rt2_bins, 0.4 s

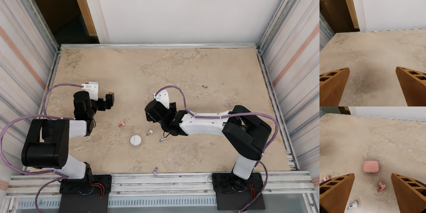R 307 7 89, 75 17 -64, 21 -98 -2, 76. L 383 282 92, 90 -9 -43, -10 -100 1, 93. Camera -177 17 950, 49 -1 -87, -2 -100 1

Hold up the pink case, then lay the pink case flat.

0 128 133 123 127 127 129 50 128 128 128 128 128 128 0
